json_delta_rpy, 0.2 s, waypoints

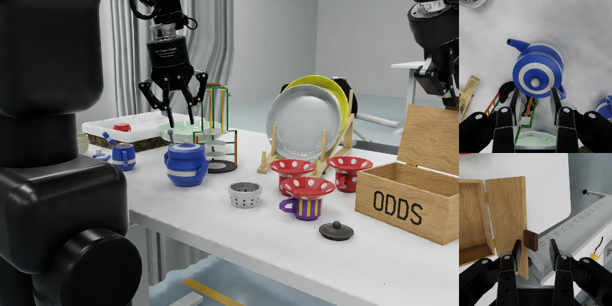R 492 -445 210, 55 -14 -82, 80 -20 57, 41. L 292 9 137, 17 -5 -98, -67 73 -15, 38. Camera -315 -654 304, 73 64 -26, 66 -75 0

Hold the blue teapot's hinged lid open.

{"right": {"position": {"x": -14.8, "y": 4.8, "z": 18.8}, "rotation": {"roll": 0.1, "pitch": 0.0, "yaw": 0.1}, "grip": 0.49}, "left": {"position": {"x": 3.4, "y": -0.8, "z": -12.7}, "grip": 0.44}}
